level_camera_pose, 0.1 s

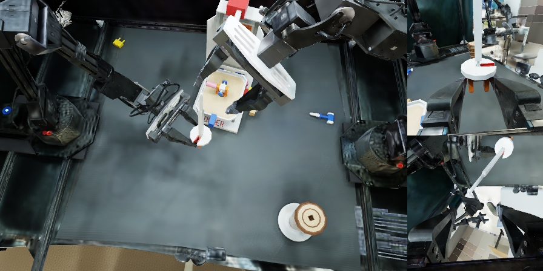R 23 416 241, -61 78 -10, 74 52 -43, 66. L -5 658 262, 82 0 -57, -57 -1 -82, 34. Camera 802, 1 93 38, 100 -1 0
R506604310439578490574552457066 L499664315582500443443499418034

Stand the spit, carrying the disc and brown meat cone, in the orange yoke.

R511598300433574494572562469067 L499664315582501443443499418000
